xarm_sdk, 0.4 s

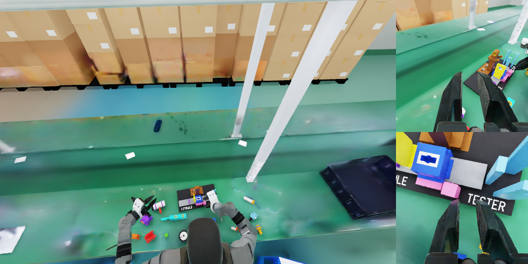R 291 -60 52, 48 27 -83, 35 -93 -10, 17. L 283 254 234, 74 -63 -23, -65 -76 0, 17. Camera -47 25 1129, 66 -4 -75, -7 -100 -1
right.set_servo_cartesian([290.6, -60.0, 51.5, -173.2, -33.1, 16.9])
right.set_gripper_position(180)
left.set_servo_cartesian([283.1, 253.8, 233.9, 179.8, -76.5, -40.6])
left.set_gripper_position(174)

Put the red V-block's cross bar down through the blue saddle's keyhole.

right.set_servo_cartesian([271.9, -49.1, 87.3, -176.6, -40.3, 21.3])
right.set_gripper_position(186)
left.set_servo_cartesian([283.1, 253.7, 234.0, 179.5, -76.6, -40.3])
left.set_gripper_position(173)
